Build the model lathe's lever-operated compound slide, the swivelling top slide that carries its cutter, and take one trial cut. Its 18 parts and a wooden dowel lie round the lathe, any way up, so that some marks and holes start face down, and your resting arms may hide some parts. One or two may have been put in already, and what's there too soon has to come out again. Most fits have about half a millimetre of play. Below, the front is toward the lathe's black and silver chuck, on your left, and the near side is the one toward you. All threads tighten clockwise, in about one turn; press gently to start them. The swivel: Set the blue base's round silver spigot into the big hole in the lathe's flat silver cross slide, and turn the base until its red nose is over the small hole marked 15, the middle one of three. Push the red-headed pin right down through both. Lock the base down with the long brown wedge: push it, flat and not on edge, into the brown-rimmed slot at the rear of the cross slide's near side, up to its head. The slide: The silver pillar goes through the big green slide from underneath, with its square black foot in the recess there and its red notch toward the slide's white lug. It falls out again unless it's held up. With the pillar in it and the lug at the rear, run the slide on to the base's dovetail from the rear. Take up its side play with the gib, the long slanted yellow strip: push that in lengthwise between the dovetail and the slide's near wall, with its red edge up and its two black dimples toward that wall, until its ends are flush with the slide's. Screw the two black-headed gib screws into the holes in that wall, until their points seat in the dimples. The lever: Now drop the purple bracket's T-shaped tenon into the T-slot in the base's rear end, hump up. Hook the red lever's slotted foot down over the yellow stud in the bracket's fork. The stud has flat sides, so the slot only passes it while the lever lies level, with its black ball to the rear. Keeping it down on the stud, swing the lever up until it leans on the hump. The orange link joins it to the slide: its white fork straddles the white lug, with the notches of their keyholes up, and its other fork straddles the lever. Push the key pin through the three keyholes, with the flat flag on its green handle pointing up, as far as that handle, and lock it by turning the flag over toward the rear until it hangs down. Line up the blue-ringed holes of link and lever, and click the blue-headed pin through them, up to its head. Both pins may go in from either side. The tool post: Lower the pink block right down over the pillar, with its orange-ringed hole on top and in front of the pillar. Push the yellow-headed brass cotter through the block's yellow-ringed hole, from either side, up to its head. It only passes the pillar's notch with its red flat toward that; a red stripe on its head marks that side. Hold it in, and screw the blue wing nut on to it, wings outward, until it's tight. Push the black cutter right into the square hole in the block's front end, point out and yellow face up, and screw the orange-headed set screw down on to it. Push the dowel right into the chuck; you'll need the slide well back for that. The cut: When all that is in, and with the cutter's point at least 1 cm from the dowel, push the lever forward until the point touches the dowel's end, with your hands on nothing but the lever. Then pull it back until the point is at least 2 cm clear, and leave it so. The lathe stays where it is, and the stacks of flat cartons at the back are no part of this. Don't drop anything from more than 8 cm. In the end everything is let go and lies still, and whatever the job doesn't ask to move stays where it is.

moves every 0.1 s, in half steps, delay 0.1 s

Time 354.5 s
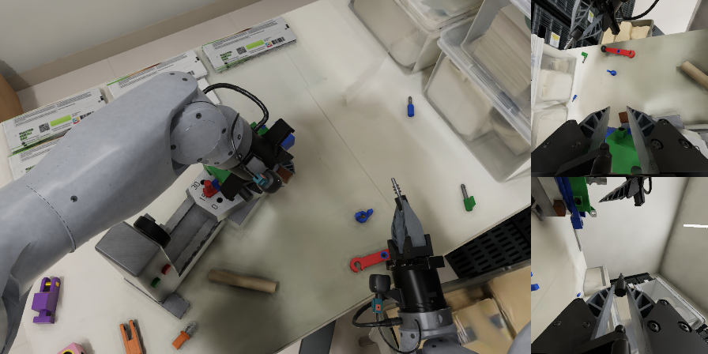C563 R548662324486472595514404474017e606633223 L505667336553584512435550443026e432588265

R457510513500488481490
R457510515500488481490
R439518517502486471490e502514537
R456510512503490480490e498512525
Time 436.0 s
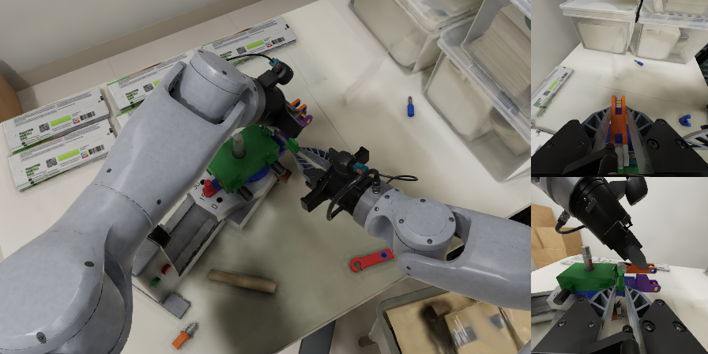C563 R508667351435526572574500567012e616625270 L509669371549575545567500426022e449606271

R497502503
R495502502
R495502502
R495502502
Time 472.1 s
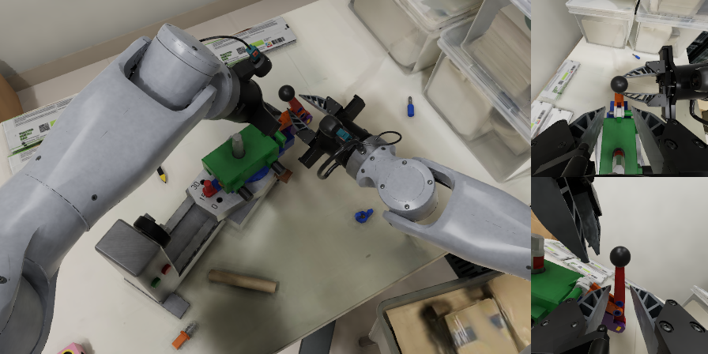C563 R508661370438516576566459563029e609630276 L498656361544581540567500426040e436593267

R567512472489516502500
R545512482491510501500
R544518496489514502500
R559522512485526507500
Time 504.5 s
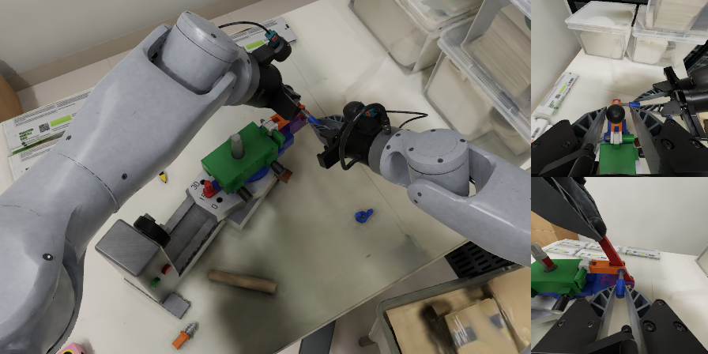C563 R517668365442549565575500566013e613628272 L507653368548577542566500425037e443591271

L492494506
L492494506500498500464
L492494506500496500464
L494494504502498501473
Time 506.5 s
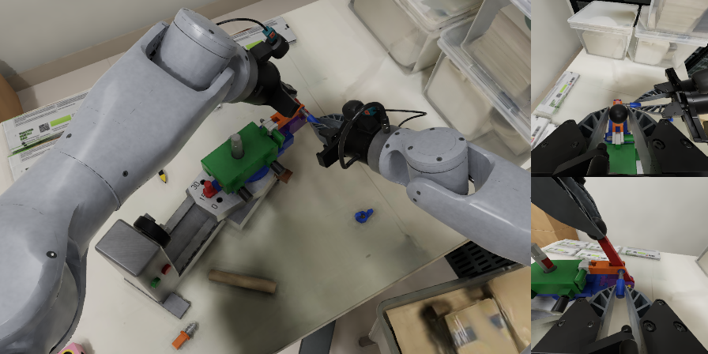C563 R516668366442549565575500566013e613628273 L506653369548577542567499426028e444591271

L502492505
L502492505
L502492505
L502492505
L501494504
L501496503
L501496503
L501496503
L501496503
L501496503
L501496503
L499496502
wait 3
R499502502 L500498500
R497502503 L502498501
R496502505
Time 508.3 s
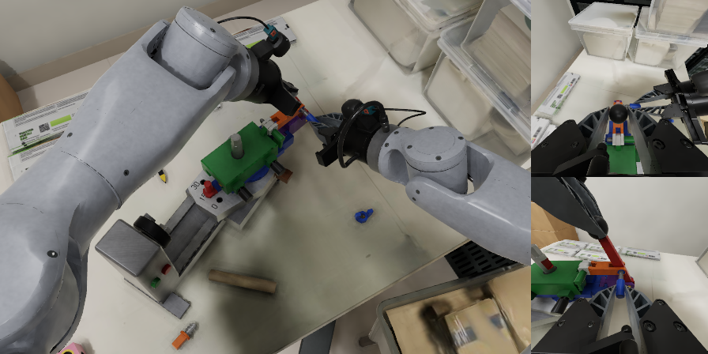C563 R516668366442549565575500566012e612628273 L506652369548576543567500426027e444591271

R496500505 L503498499
R499500504 L505498498
R499502504 L505500498
R498498506 L503500497
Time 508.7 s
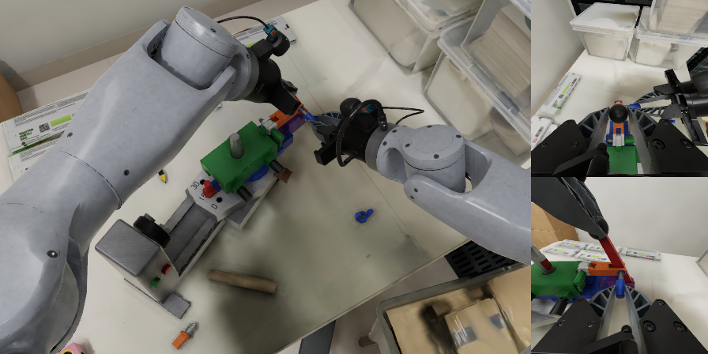C563 R515668367442549565575500567012e612629274 L506652369548576544567500426027e444591271

R498496506 L503500497
R498496506 L506500496
R499498504 L506500496
R501498504 L506500496
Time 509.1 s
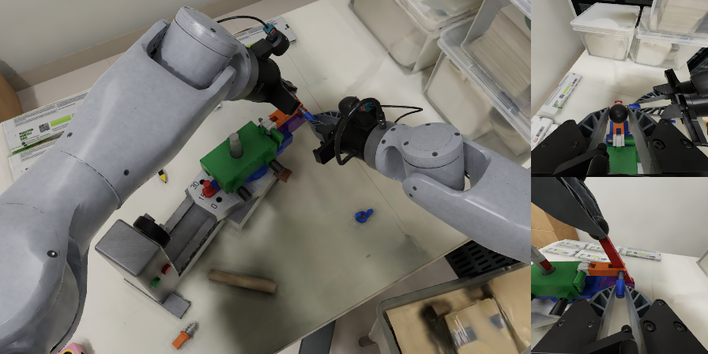C563 R515668367442549565575500567012e612629274 L506652370547576544567500426027e444591271

L504500495
L504502495
L504502495
L504502495
L504502495
L503502497
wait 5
R499500504
R495500507
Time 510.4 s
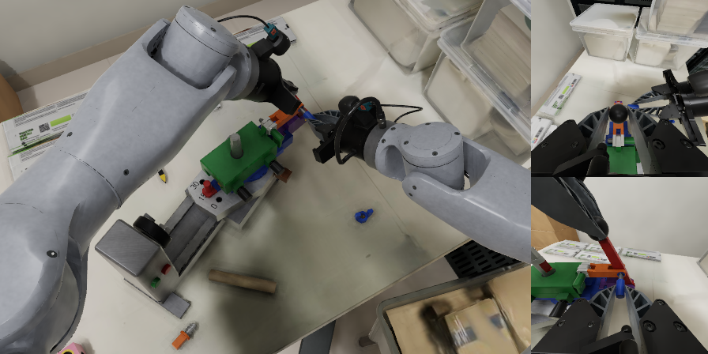C563 R515667368442549565575501567012e611629274 L506652370548576544567500426027e444591271

R492498510 L503500497
R492500510 L506500496
R492498510 L508500494
R492496510 L512500491
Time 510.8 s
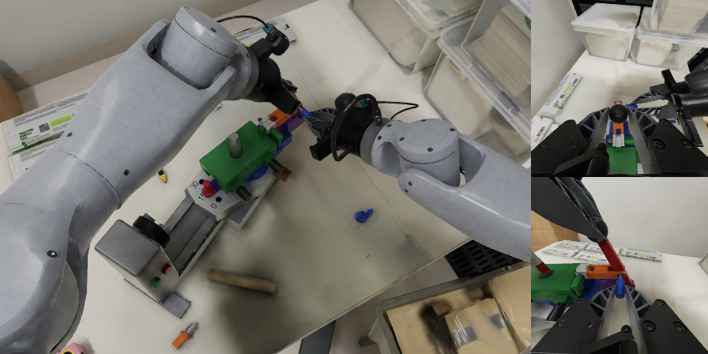C563 R514668369442549565575501567013e610630275 L506652370547576544568501426028e444591271

R494496506 L511500493
R498496506 L503500497
R498494506
R498492506 L503500497
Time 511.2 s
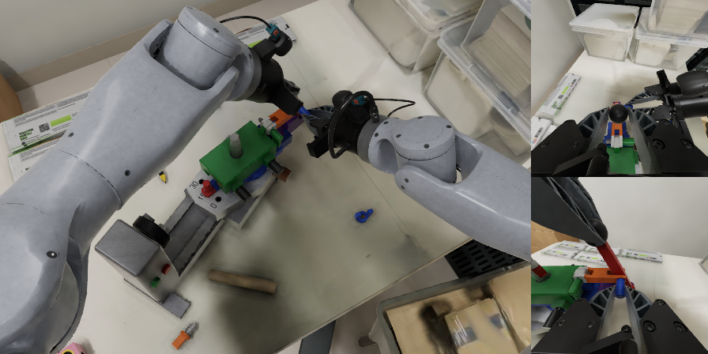C563 R513667370442549565575501567013e609631276 L507652369548576544567500426028e444591271

R498490506 L503502497
R498492506 L503500497
R498492506 L503500497
R499492504 L503502497
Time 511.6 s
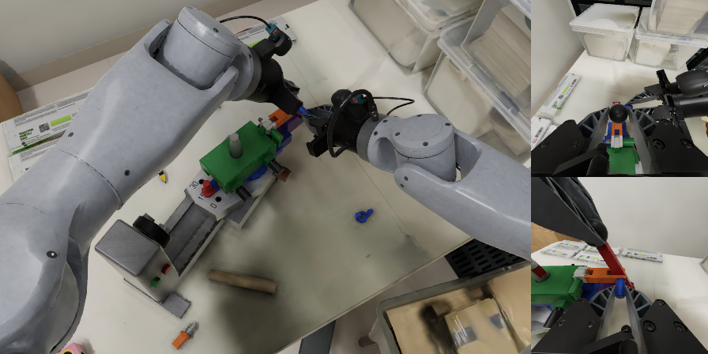C563 R513667370442550564574501567013e609631277 L507652369547576544567501426028e444591271

R499492504 L504502495
R499492504 L504502495
R499492504 L504502495
R499492504 L504500495
R499492504 L504500495
R499492504 L504500495
R499492504 L504500495
R499492504 L504500495
R499492504 L504500495
R499492504 L504500495
R499494502502500501514 L503500497
R499498502502500501514 L503500499
R500498500502500501510
R504502501
R513496494 L503500503
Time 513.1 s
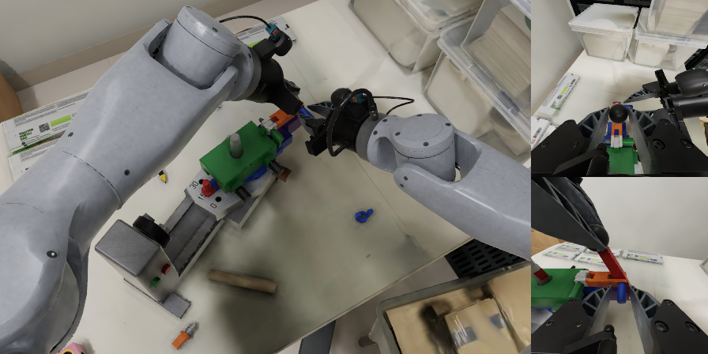C563 R512666370441549565574501567025e609631277 L507652369548576543567500426028e444591271

R520492486 L504498506503500499490
R520492486 L504498506
R517494489 L504498506
R516494491 L504496506504500499490
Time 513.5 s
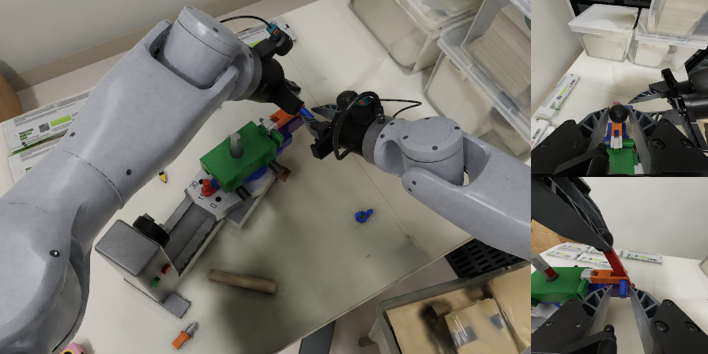C563 R514665368441548564574501567025e611629275 L508652369549576543567499426028e445591271

R515496493 L504496506
R513498494 L503496503
R512498496 L501496504
R512496496 L501496504503500497490
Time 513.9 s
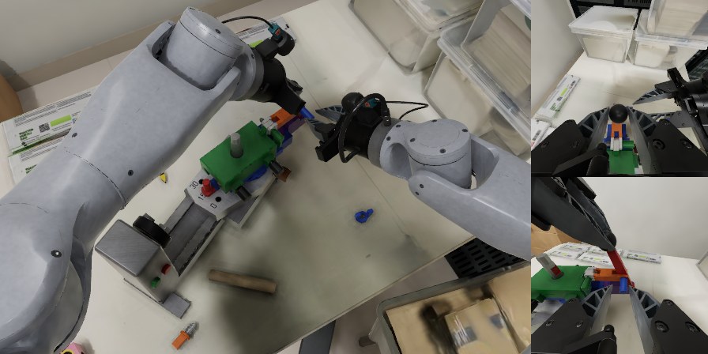C563 R515663366441548564574501567025e613627273 L508652370549575544567500426028e445591272

R509500499 L504494508
R506502500 L504494508504500495490
R506502502 L502496507
R506502502 L501496504
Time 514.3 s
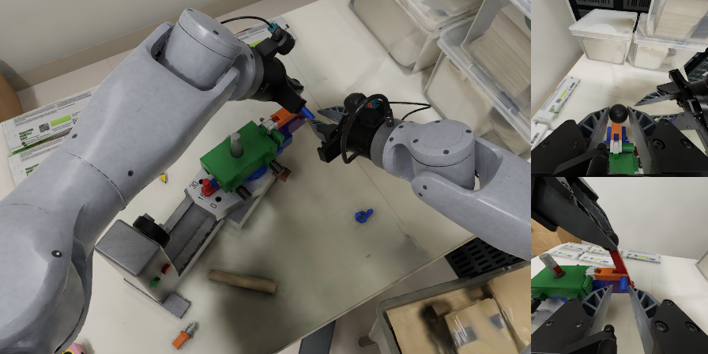C563 R516663365441549564574501567025e614627273 L509652370550574545567500426028e445592271

R506502502 L499496504
R506502502 L499496504
R506502502 L499496504
R504500501 L499496504
L499496504
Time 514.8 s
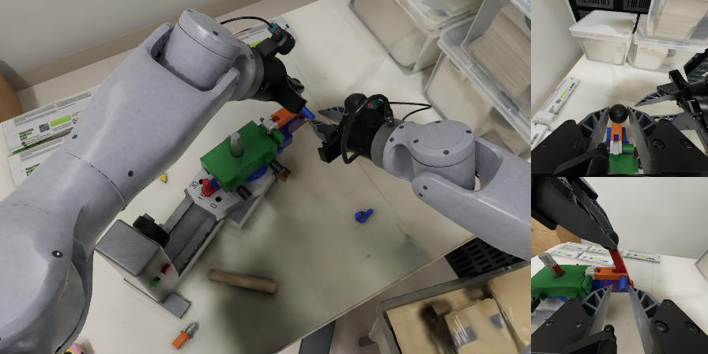C563 R516663365441549565574501567025e614627273 L509651370551574545567500425028e445592271

L499498504
hold
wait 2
L501496504503500499490
L504496508505500498490
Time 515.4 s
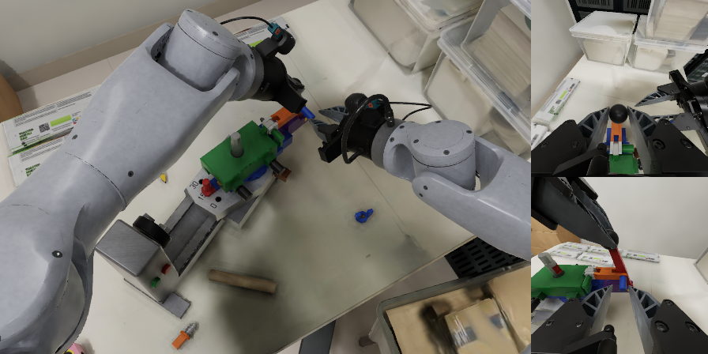C563 R516663365441549565574501567025e614627273 L509651371551573545567500425028e445592271

L506496508506500496490
L506496506506500496490
L506496506504500495490
L504496506504500495490
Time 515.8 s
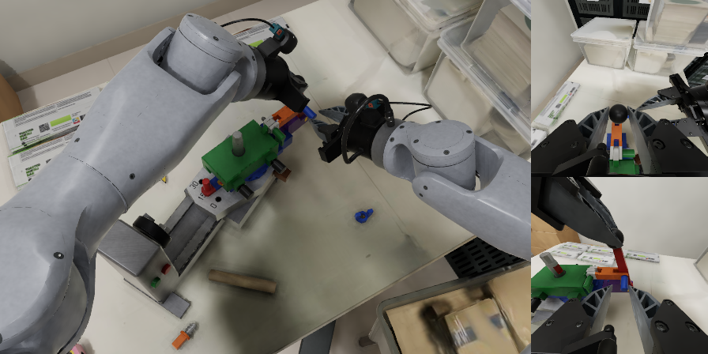C563 R516663365441549565574501567025e614627273 L511651372553570548567500425028e445593271

L501496504
L499496504
L497496501
L497498501
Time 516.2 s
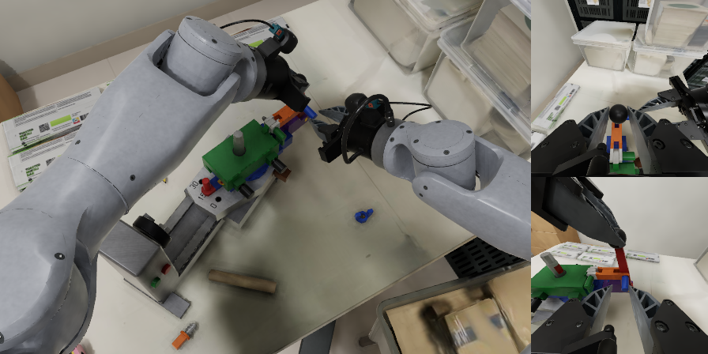C563 R517663365441549565574501567025e614627273 L512651372554569548566500425028e445594271

hold
hold
L497498501
L497498501
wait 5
L500500500500498500516
L502500501500500500516
L501500498500500500513
L496508499
L483494488
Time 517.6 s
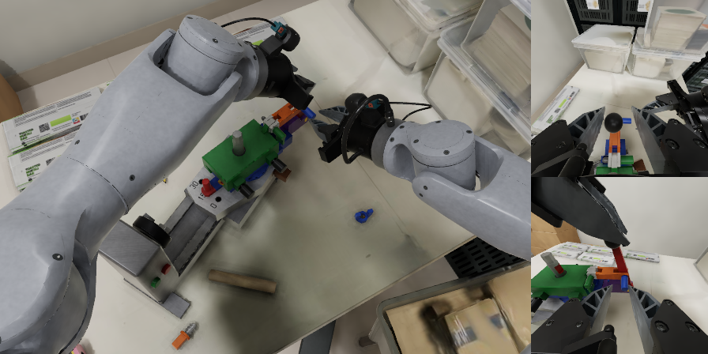C563 R517663365441549565574501567025e614627273 L513649373555567549566500425042e444594271

L466478477
L452474460503498503512
L453482447508498503512
L460492446508498503507
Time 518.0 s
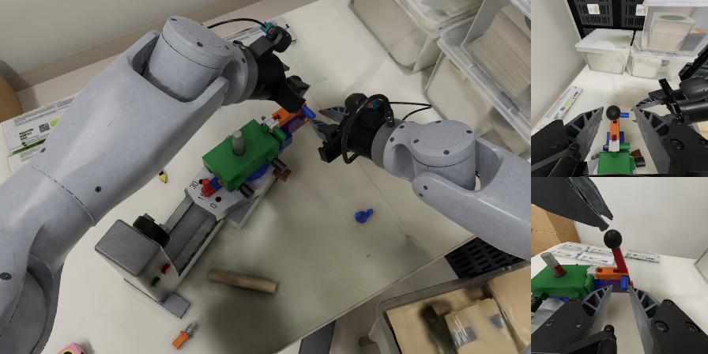C563 R517663365441549565574501567025e614627273 L509644367555566551566503425049e436592267

L465502443510496501500
L468510434515496499500
L466516427515496499500
L475518451508496501500
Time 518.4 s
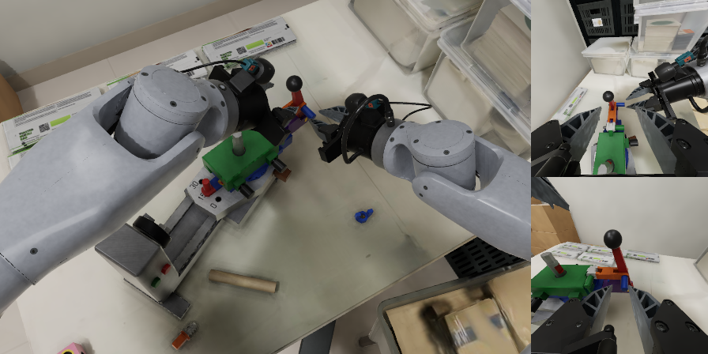C563 R517663365441549565574501567025e614627273 L503642355554559559568511427053e422594256

R498492493500500500529 L479518452509496499500
R495484483500500500529 L474520440513492498500
R491482478500498500516 L469526426511492498500
R495490485 L480524448505496498500
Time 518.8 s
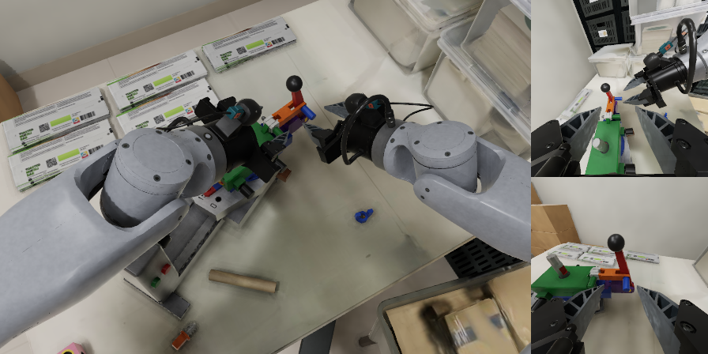C563 R516661364442549565574500567052e614626272 L499642345553551567571517431053e413598245

R480486485 L479524452505492498500
R464478477 L474524440512488496500
R449470471 L474534423510490495500
R464478481 L480530448503494497500
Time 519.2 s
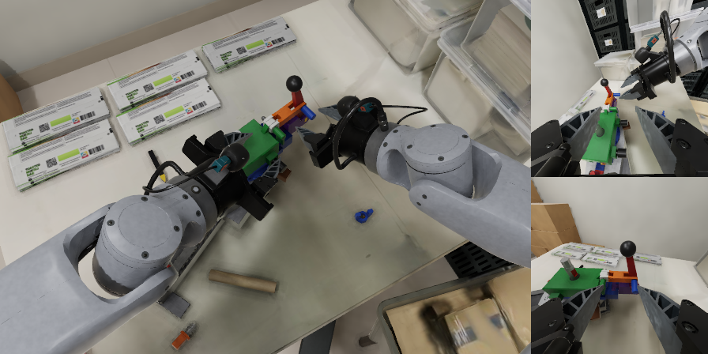C563 R512658360442550565574499567053e613627273 L496644334551542575575520437053e407601233

R473482486500492500500 L479526450503492497500
R477486488500484494500 L474524440508486494500
R474484489501480492500 L474536423507484492500
R485488495502488494500 L482530449501490496500
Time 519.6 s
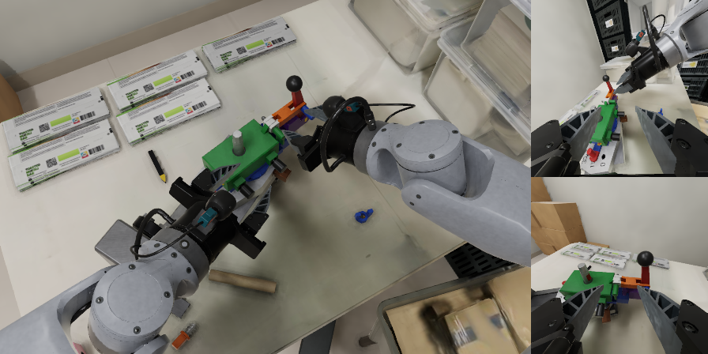C563 R506655357439551560569497572053e612627275 L492645324547533582581521445053e404604221

R489492496502488494500 L481530451499490496500
R486494493501482490500 L472526441505486493500
R486490497502480488500 L471538426501484490500
R492492499503486492500 L479530450500488494500
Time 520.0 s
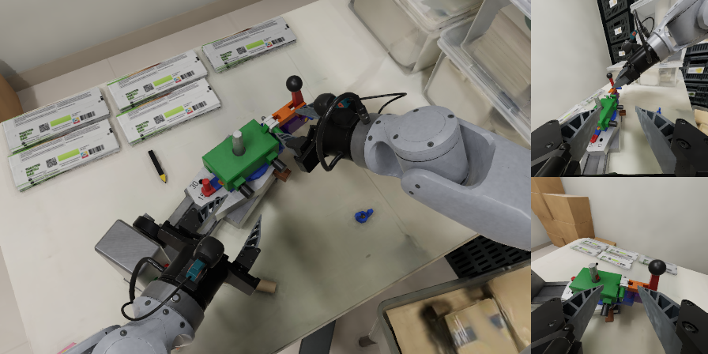C563 R503653355435554554560493580053e612624280 L488648313542526587586519453053e403606210

R494492500503486492500 L479532452498488495500
R489492496501482490500 L469530443501482492500
R487488500504480489500 L465538431500478489500
R491490501504488495500 L479532450496488494500
